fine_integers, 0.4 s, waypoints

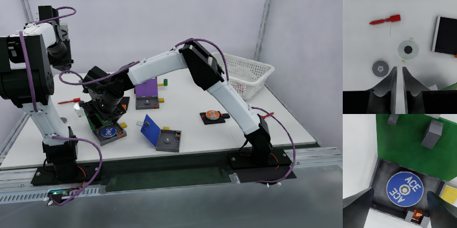R 198 212 46, 42 43 -80, 71 -70 0, 75. L 337 347 218, 76 8 -64, 10 -99 0, 12. Camera -575 52 607, 82 -9 -56, -11 -99 0
19795,21237,4620,-25520,-10611,-8562,7474,33718,34682,21795,-28002,-1465,-13128,1171

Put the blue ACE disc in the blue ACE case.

19802,20817,2397,-25645,-10582,-8433,7606,33725,34682,21767,-27996,-1448,-13120,1174
